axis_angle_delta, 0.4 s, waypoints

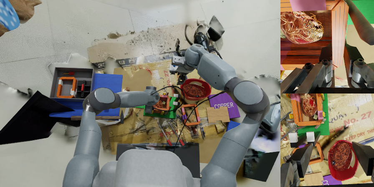R 583 -183 332, 0 9 -100, 100 -5 0, 64. L 520 -22 100, 25 -1 -97, 5 100 0, 16. Camera 71 31 1518, 33 1 -95, 6 -100 1

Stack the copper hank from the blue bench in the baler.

right position: 0.0 0.0 0.0; gripper: 6.3
left position: -0.1 0.0 -0.9; rotation: 0.07 0.94 0.34 0.2; gripper: 0.0
